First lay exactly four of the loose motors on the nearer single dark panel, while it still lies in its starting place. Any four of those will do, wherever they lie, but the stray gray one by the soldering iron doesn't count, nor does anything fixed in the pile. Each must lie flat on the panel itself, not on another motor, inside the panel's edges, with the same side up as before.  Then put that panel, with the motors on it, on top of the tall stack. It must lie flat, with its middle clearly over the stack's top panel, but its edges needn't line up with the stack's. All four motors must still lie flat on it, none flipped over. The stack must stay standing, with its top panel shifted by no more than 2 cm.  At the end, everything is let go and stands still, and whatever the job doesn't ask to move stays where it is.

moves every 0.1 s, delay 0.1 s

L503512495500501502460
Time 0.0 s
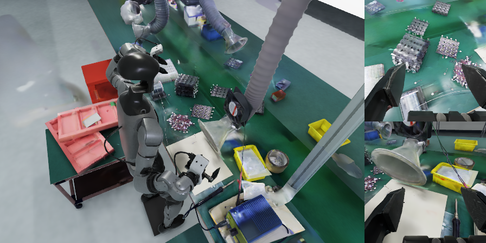C548 R529686361564525572574503433080e463695344 L483670492581558503507496400080e417663474

L506524490500502504460
L510540483501503507460
L512549479501504509468
L513554476501505509481e495506496
L513555475500505510493e497502497
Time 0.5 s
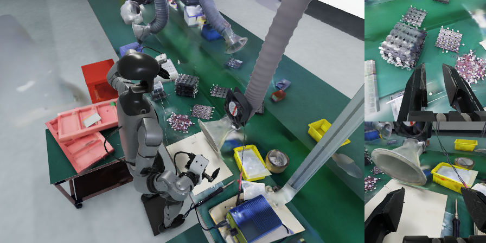C548 R529686361564525572574503433080e463695344 L486684488576564503506497400020e417668474

L515554475500505509500
L516551476501505508500
L513554475501505509500
L512555476501505509500
L509550479501504508500
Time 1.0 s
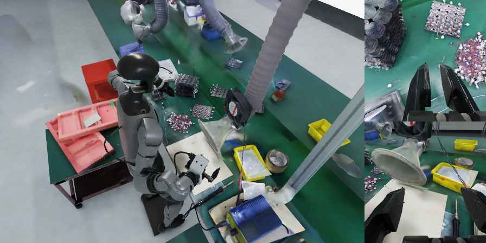C548 R529686361564525572574503433080e463695344 L492707478567574499500499400017e419670475

L507545482500503508500
L501529489500502506500
L498516493500501504500
L498505498
hold
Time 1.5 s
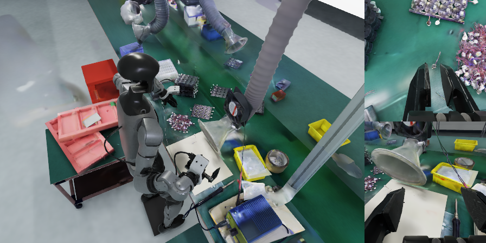C548 R529686361564525572574503433080e463695344 L494720473561579497497499400017e424673476

L501498499
L501498499
L502498499
L501498500
hold
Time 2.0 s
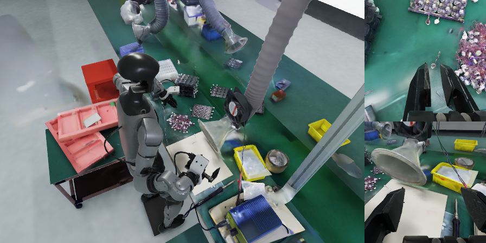C548 R529686361564525572574503433080e463695344 L494720473561579497497499400017e424673476

hold
hold
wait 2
L500506499
L500512499
L500518498
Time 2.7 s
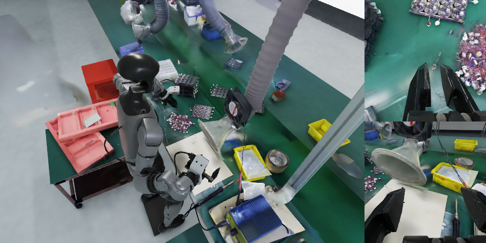C548 R529686361564525572574503433080e463695344 L495721473561579498497500400017e424674476

L500518499
L500512499
L500506499
L499503499
L499503498
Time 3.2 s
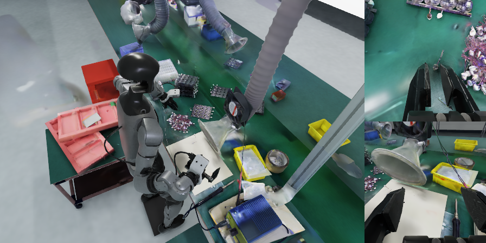C548 R529686361564525572574503433080e463695344 L495725473562579499497500400017e424677475

L499503498
L498503498
L498503499
L498503499
L498502499
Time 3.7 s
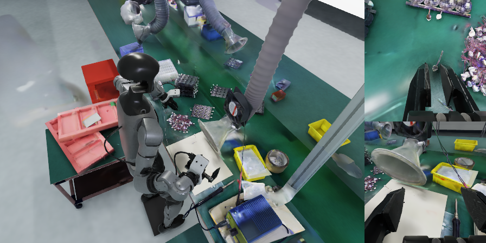C548 R529686361564525572574503433080e463695344 L495725473562578498497500400017e425677475

L497502499
L497502499
L497502499
L497502499
L498502499
L498502500
L498502500
L499501500
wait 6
L499501500500500501483
L499501500500500501483
L499501502501499500494
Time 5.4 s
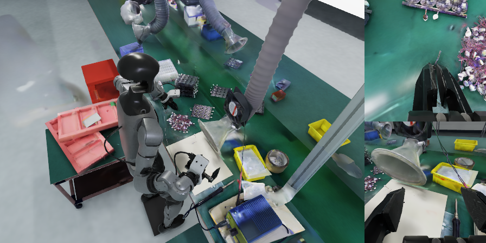C548 R529686361564525572574503433080e463695344 L495725472562578496496499400006e425677475

L499501503501499500494
L502490502501499500494
L505479502
L524478497
L548477492501500496494
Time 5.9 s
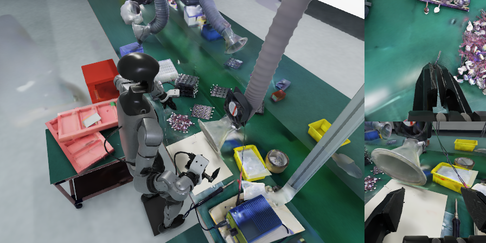C548 R529686361564525572574503433080e463695344 L494724472558581497496499400006e427677476

L557487487500500497494
L552499486
L552500489
L554497491
L543500497
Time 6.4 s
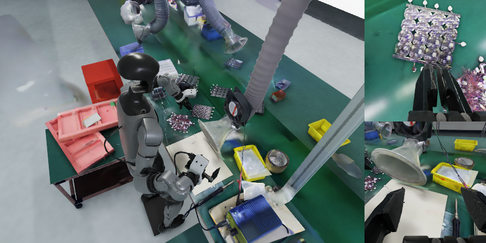C548 R529686361564525572574503433080e463695344 L518720465560580495494498400006e450683477

L533503500502498498494
L521502503502498496494
L517497502501499494494
L514496503501499494494
L512498502501499495494
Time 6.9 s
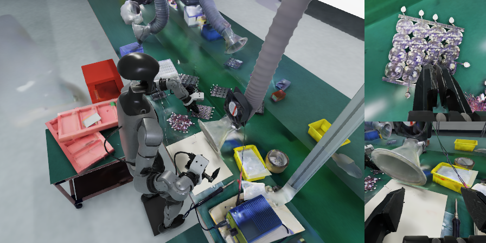C548 R529686361564525572574503433080e463695344 L525724464557582496495498400006e459685474

L511498502501499495494
L510497502502498495494
L509497502501498496494
L508496502501498497494
L507497502501499497494
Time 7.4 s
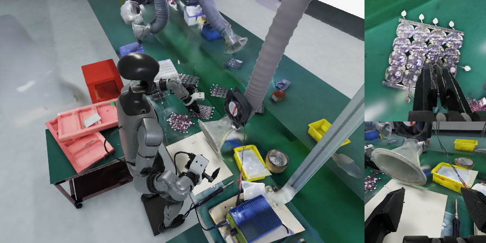C548 R529686361564525572574503433080e463695344 L527724464559581495495498400006e459685474

L507497502501499497494
L507497501501499497494
L507496502501498497494
L507496502501498497494
L507497502501498497494
L507497501501498497494
L507497501501498497494
L507497502501498497494
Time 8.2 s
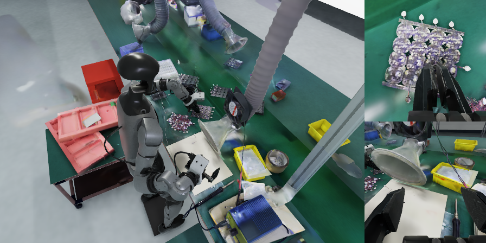C548 R529686361564525572574503433080e463695344 L527724464559580495494498400006e459685474

L507497501501499497494
L507497501501499497514
L507497502501499497510
L506497501501499497508
L506497499
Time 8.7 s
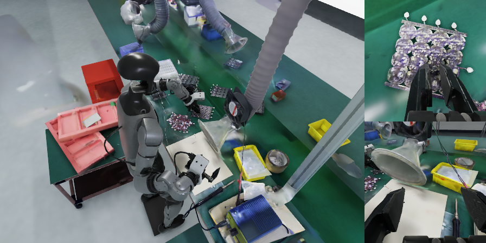C548 R529686361564525572574503433080e463695344 L527724465560580497496499400015e459685474

L501486501501498498500
L495476503501496498500
L478476509500489498500
L469477514500483494500
L464478518500478492500
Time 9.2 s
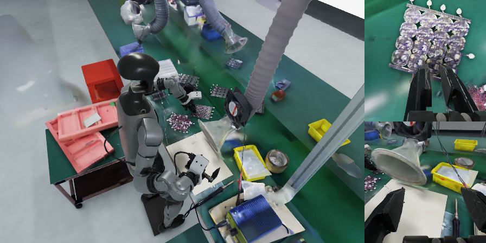C548 R529686361564525572574503433080e463695344 L519724467555583502503500400015e454686474

L464478519501477491500
L467477519501477490500
L466479521502476491500
L465480522502476491500
L464481522502476492500
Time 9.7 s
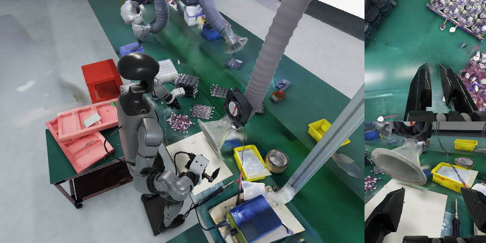C548 R529686361564525572574503433080e463695344 L496723474552583520535501406015e433689471

L460483526503477492500e453488483
L458485529503478492500e453486477
L465488527503483492500
L476487528505487492500
L491488520505493493500
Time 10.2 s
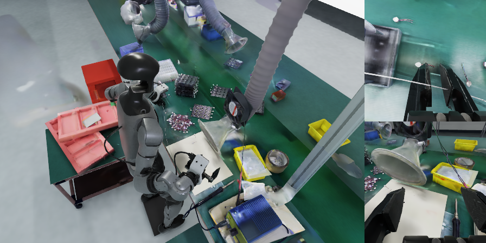C548 R529686361564525572574503433080e463695344 L474723482544583534561500421015e413685462

L500490513504497495500
L506491508503499495500
L505493506503499496500
L504493506503498497500
L504493505502498497500
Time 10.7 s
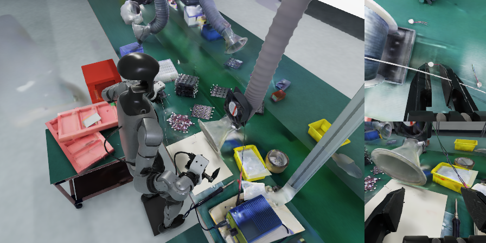C548 R529686361564525572574503433080e463695344 L472722485546581537563500422015e410684459

L504494503501498497500
L503496501
L502498500
hold
hold
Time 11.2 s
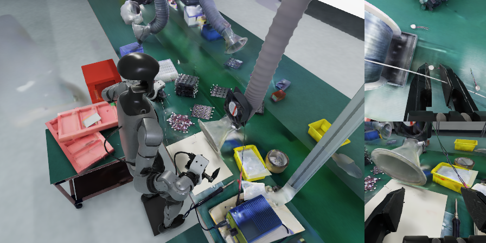C548 R529686361564525572574503433080e463695344 L473720486547579539564500423015e410684459

hold
L500506500
L499511500
L498517501
L497518501
L497513501
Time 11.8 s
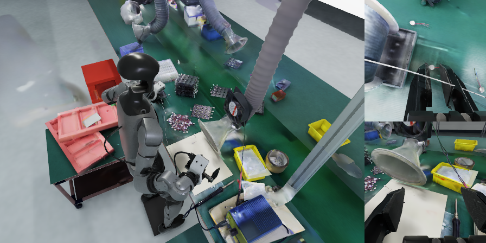C548 R529686361564525572574503433080e463695344 L473723486548579539565499424015e410685458

L498507500
L498503500
L499503499
L499502499
L498503499
L498502499
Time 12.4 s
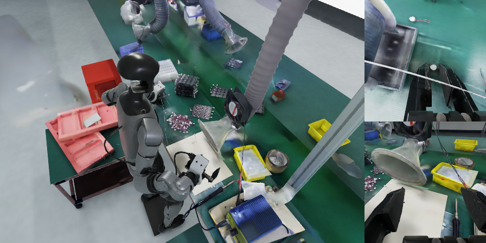C548 R529686361564525572574503433080e463695344 L473725486548579539564499424015e410686457

hold
hold
hold
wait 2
L499501499500501501484
L499501499500501501484
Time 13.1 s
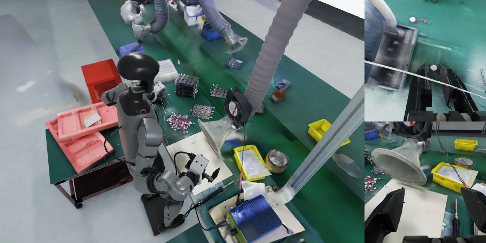C548 R529686361564525572574503433080e463695344 L473725486548578539564499423011e410686457

L499501501500500501494
L499501501500500501494
L502489499500501501494
L506477498
L529475490500506499494
L551477484500511496494
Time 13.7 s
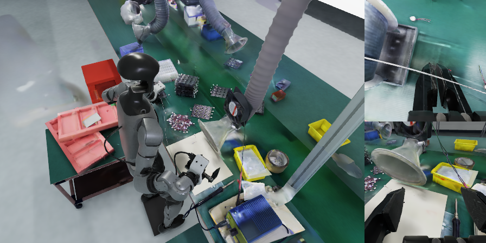C548 R529686361564525572574503433080e463695344 L473722485546580539563502422006e412685460

L560489480498517497494
L558498480497519500494
L556502482497520501494
L554504483498521502494
L553504484498522502494
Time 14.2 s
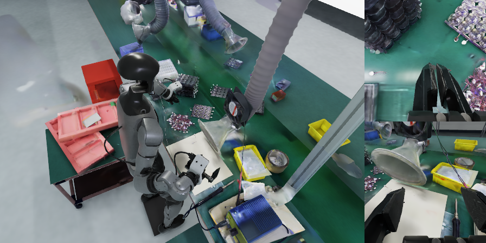C548 R529686361564525572574503433080e463695344 L499717478557578525540500408006e432686473

L555503488500522501494
L554503488500522501494
L554502490501521501494
L548502492500518500494
L541505494501514499494
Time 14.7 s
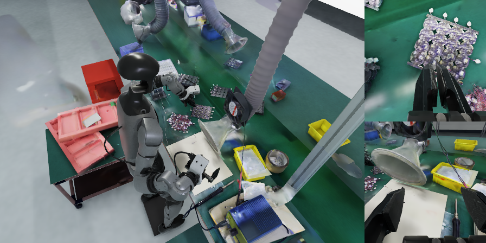C548 R529686361564525572574503433080e463695344 L523719471560580503506499400006e454684476

L526506498501508498494
L518503500501504496494
L513498501501501495494
L513496500500501495494
L511496499500500496494
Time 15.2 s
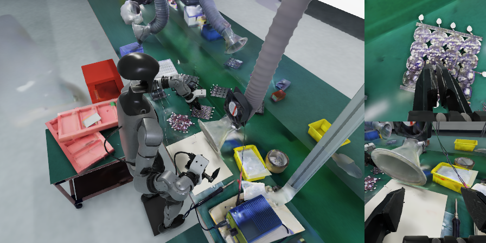C548 R529686361564525572574503433080e463695344 L529724470558581497496499400006e461682475

L509496498500501496494
L508495498500500497494
L507495498
L506496498
L507495498
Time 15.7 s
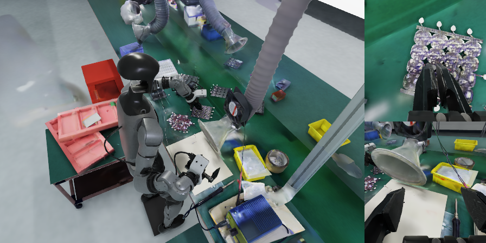C548 R529686361564525572574503433080e463695344 L530724470559580497496499400006e461682475

L507495498
L507495498
L507495498
L507495498
L507495498
L507495498
L507495498
L507495498500500497514
L507495498500500497510
L506495497500501497508
L506495495499501498500
L502485495499501498500
L497475494
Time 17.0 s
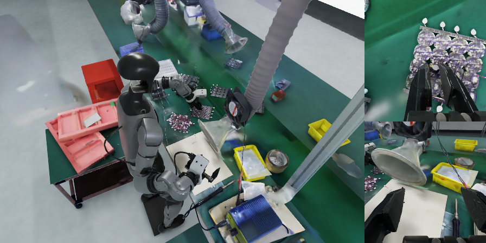C548 R529686361564525572574503433080e463695344 L530724472559580500498501400015e460682475

L476475493498502497500
L462476495498501494500
L452478495499501493500
L454476491499502491500
L455477492500501491500
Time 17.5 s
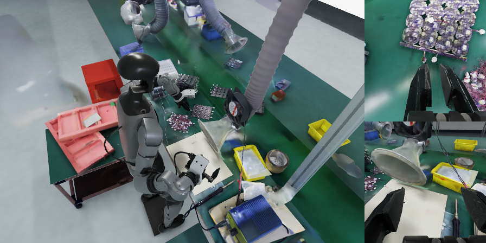C548 R529686361564525572574503433080e463695344 L509724470554584498497499400016e444681477

L457477493500501489500
L460478492500501489500
L463479493502502488500
L476479497504502487500
L483483500505502489500
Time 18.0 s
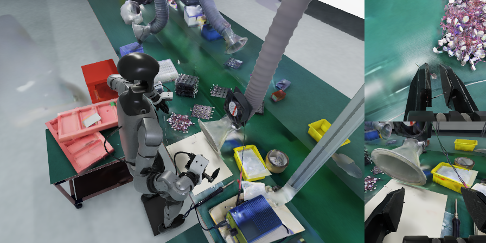C548 R529686361564525572574503433080e463695344 L481724465553584495498495400016e417673472

L499484504506502490500
L507488505505502492500
L510490503503501494500
L507493502501501496500
L507494501500500496500
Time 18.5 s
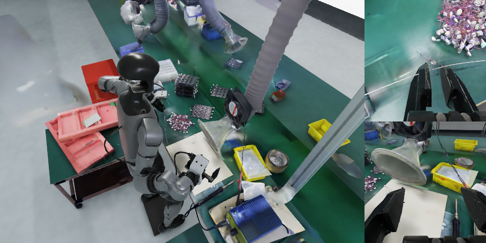C548 R529686361564525572574503433080e463695344 L477722466559581498497499400016e408671465

L506495501500500497500
L505496501
L503497501
L502498500
hold
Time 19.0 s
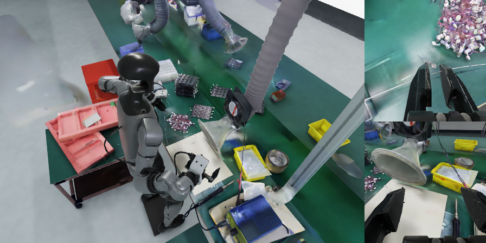C548 R529686361564525572574503433080e463695344 L478720466561579498497500400016e408671466

hold
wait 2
L500506499
L499512499
L498517499
L497518499
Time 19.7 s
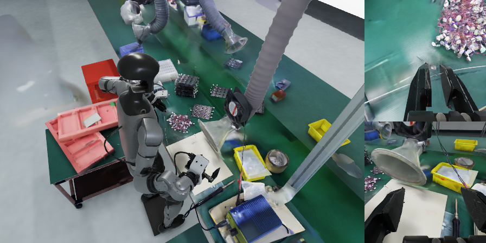C548 R529686361564525572574503433080e463695344 L479722466561579498497499400016e409672466

L499512499
L499507499
L499503498
L498502498
L498502498
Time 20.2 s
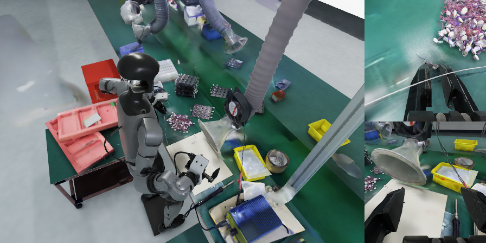C548 R529686361564525572574503433080e463695344 L479725466562579498497500400016e409673465

L498502498
L498502498
L498502499
L498502499
L498502499
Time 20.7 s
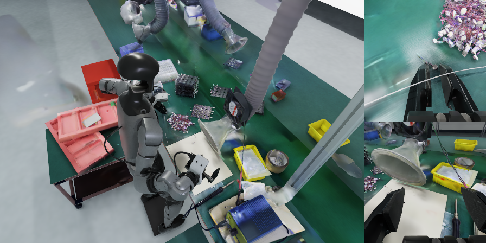C548 R529686361564525572574503433080e463695344 L479725466562578498497500400016e409673465

L498502500
L498502500
L498501500
L498501500
L498501500
L498501500
hold
L499501500500500500484
L499501500500500500484
L500501503501500500494
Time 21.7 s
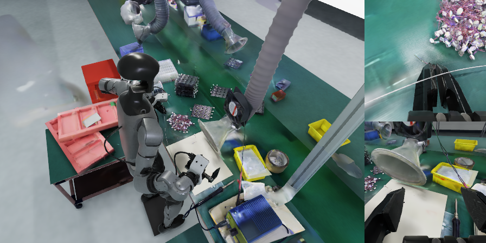C548 R529686361564525572574503433080e463695344 L479725465562578496496498400006e409673465

L500500503501500500495
L503489503501500500495
L507477503
L527475505e526492527
L550475507500501497495e546496538
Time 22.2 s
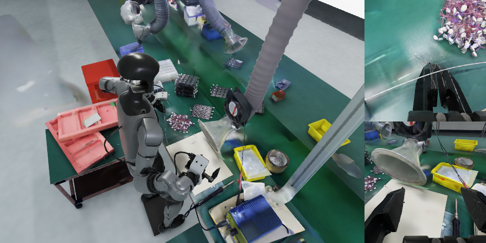C548 R529686361564525572574503433080e463695344 L479723466559581498496500400006e411672467

L560486508
L556497504496498501495
L555504503496498502495
L553510501497498504495
L553510502498499504495
